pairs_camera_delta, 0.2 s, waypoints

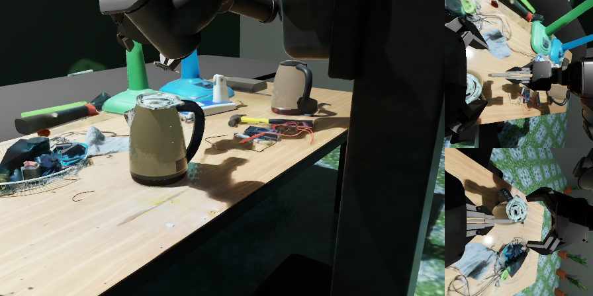R -151 -236 1153, -27 90 -35, -92 -13 37, 12. L -183 -246 1074, 23 56 80, 92 14 -36, 106. Camera 436, 0 -94 -33

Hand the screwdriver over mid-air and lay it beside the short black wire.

R: position x=-5 y=+3 z=-11 rotation rx=+0.3 ry=+0.1 rz=+0.1 grip=-12 | L: position x=+7 y=+12 z=+17 rotation rx=+0.0 ry=+0.2 rz=-0.1 grip=+1
